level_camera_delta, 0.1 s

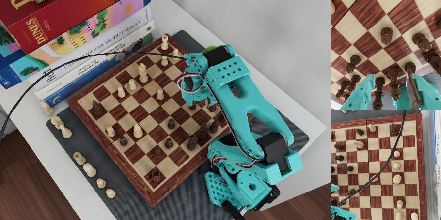R 73 471 252, -5 99 9, 100 5 8, 21. Camera 559, 0 89 45, 100 -1 0

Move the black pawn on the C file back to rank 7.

R497509514495481496499
